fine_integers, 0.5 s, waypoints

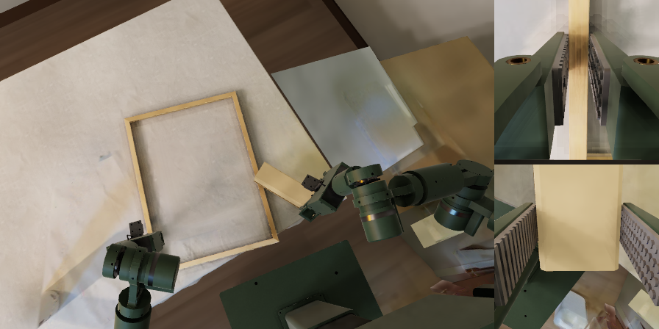R 349 -63 76, 11 7 -99, 57 -82 0, 50. L 417 337 27, 21 -3 -98, -13 -99 0, 12. Camera 230 155 1061, 26 -11 -96, -38 -92 0
34905,-6267,7595,-29588,-9171,-1904,5016,41686,33684,2735,31043,-1953,3265,1210

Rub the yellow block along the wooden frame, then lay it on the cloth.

39097,-11460,4008,-31187,-2340,-1925,812,41669,33694,2746,31040,-1934,3251,0
